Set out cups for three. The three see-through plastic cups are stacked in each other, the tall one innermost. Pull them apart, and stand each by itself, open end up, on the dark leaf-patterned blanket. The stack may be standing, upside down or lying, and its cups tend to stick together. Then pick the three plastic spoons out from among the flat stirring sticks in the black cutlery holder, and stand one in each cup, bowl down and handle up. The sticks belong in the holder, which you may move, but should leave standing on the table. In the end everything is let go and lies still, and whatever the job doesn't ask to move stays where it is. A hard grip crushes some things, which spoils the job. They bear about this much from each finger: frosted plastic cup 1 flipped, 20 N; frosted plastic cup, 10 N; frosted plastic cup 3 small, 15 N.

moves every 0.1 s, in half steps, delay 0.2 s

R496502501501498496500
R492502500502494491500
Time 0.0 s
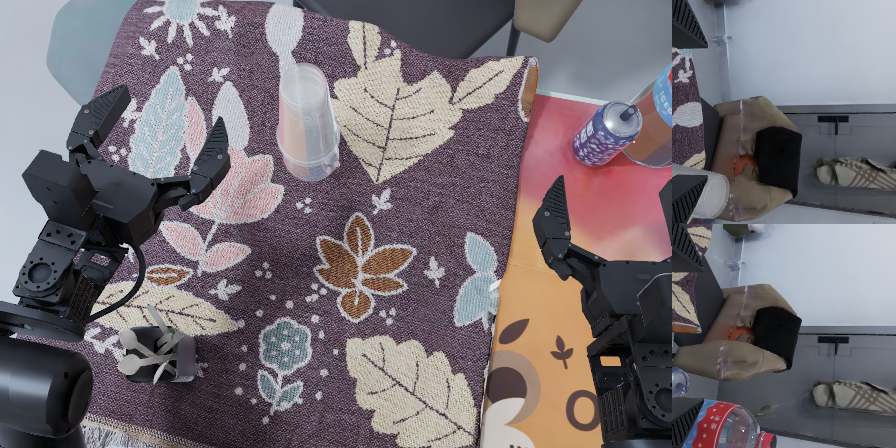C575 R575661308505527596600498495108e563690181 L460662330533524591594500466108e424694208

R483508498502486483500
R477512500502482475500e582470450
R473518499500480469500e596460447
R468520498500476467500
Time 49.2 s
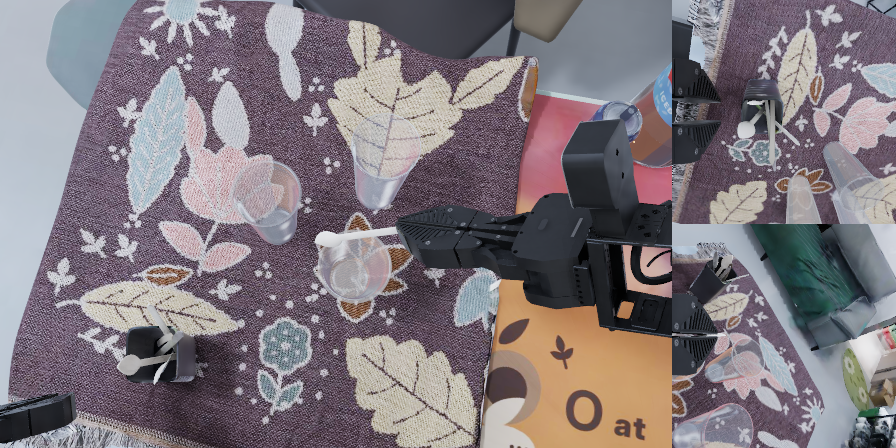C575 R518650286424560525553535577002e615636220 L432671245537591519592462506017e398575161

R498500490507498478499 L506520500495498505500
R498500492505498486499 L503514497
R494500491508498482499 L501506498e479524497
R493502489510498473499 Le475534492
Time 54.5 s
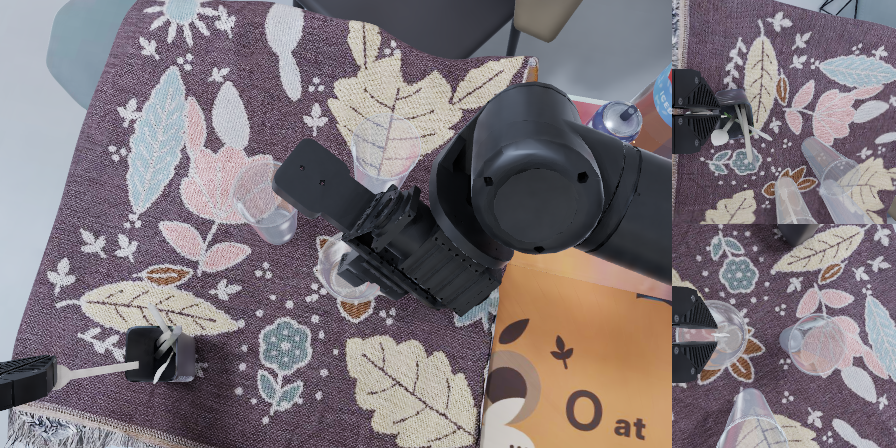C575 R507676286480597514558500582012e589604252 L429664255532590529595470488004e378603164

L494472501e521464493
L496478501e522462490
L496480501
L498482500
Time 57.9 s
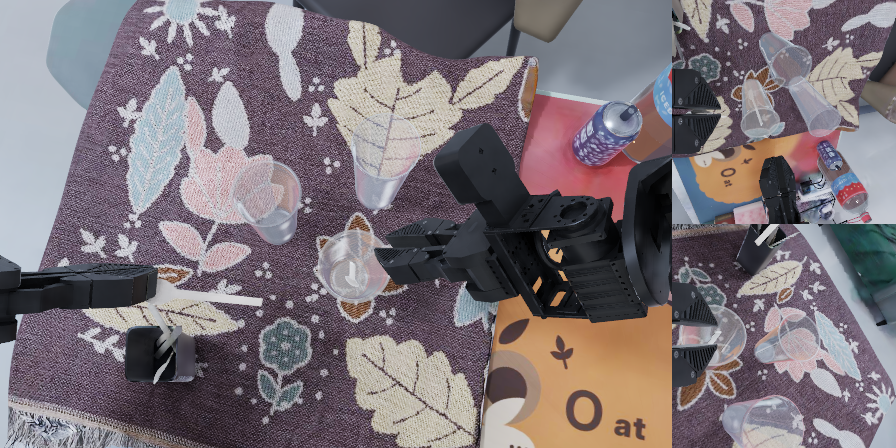C575 R517672286444581516562528573018e615617227 L461647275568571518572440466004e368588200

R525496502498510523500 L560494540501514479497
R518500497498506515500 L540496529500508485497
R518500499498506515505 L540494529498508486497
R516494500499506521505 L551494537500512484497
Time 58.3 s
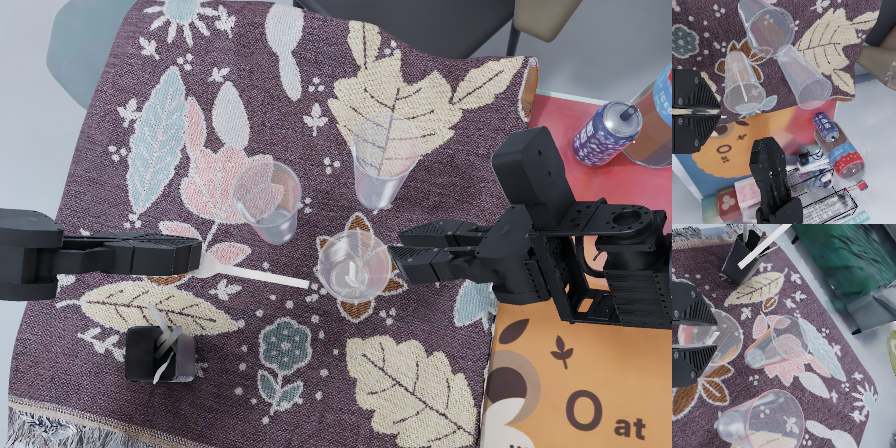C575 R520670286433572518560537571018e619620218 L471646281577562512561432460004e364598217

R525498502498510523500 L559494539501514479497
R518500499498506515500 L540494527500510485497
R518502499498506515500 L540494529498510486497e521620573
R516494500497508521500 L553492538500512484497
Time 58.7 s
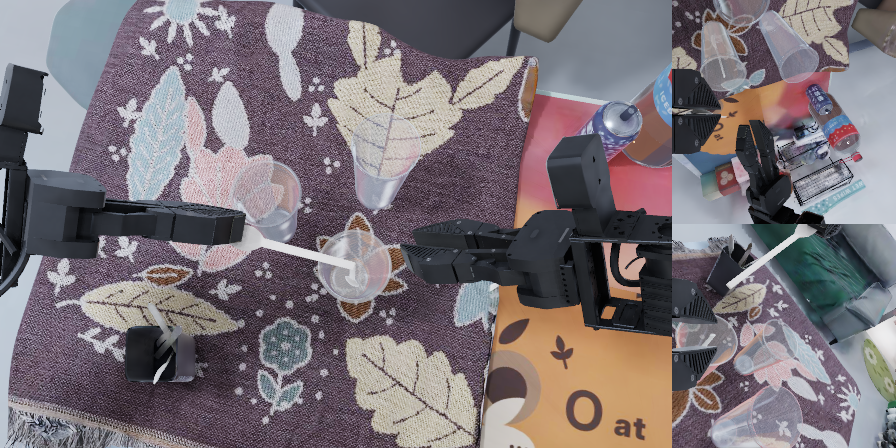C575 R523669286425563520557546568023e622621210 L480645287584554506550426455004e364613231

R525500500495510522500 L564488541500514477497
R518502499497506513500 L541490531500508484497
R518502499498506515500 L541492531500508485497
R519496501499508521500 L553494536502512483497
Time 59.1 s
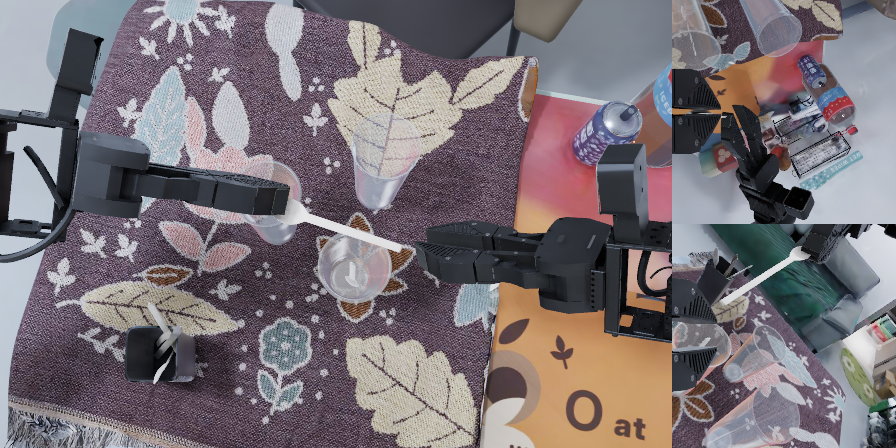C575 R526667287418552523553554565023e624621202 L491644293590544498537421452004e372636247

R525502500495508522500 L561492538499514480497
R518504497496506516500 L540494529498508486497
R523502502497508519506 L540492529498510486497
R525494502497510528506 L551492537500512484497
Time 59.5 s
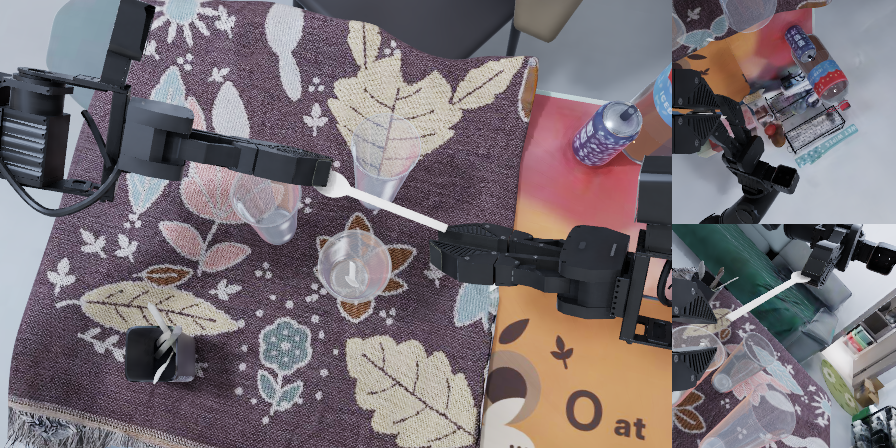C575 R529666287412540527547562562023e625621196 L502642300594532491523417449004e385648258

R525502502497510519505 L542494528499510488497
R523496502496510524500 L523496517500504492497
R526484506496510534500 L514498513500502494497e511494512
R533490508493512537500 L508500506e502488508
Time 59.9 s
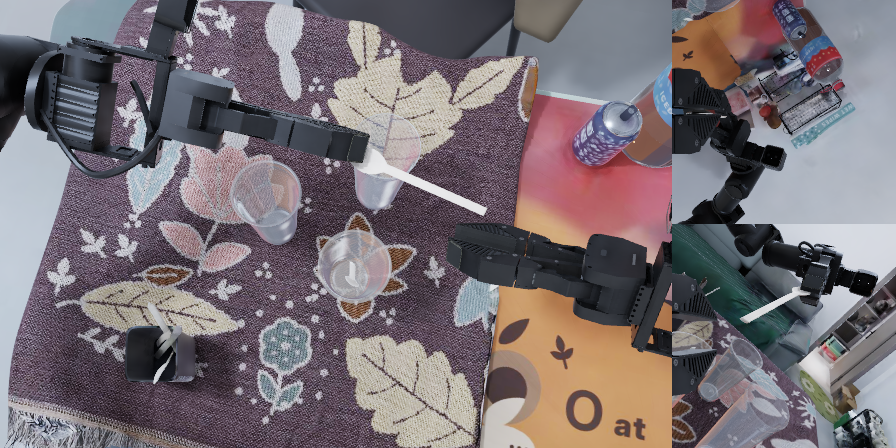C575 R533664287408526531540569560028e625621191 L509641305596524484512416447004e394651265

R531490509493514537500 L501502504
R531488509495514538506
R531490507495512538506
R531492507495512536507
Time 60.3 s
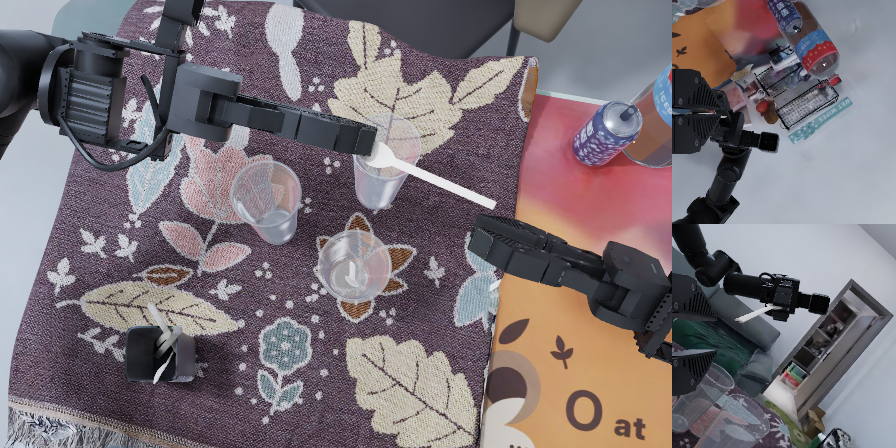C575 R539658289408497539521580556030e625622189 L510641306596521483510416447004e395651266

R525490508494512533500
R516496504495508522500
R513496503496506517500
R514494505498506517500
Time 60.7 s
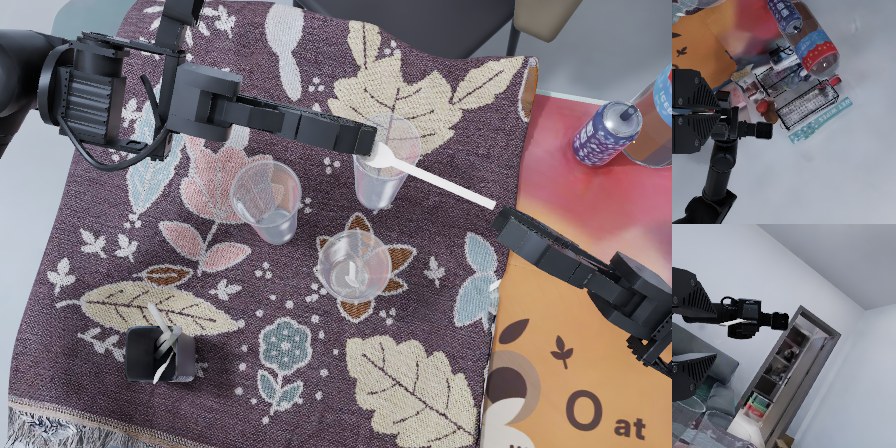C575 R544655290414479545507585553037e625624189 L510641306596522483510416447004e395651266

R514496505498506517500
R512496505496504517500
R514496505496504517500 Le494490501
R514496505498506517500 Le494488501
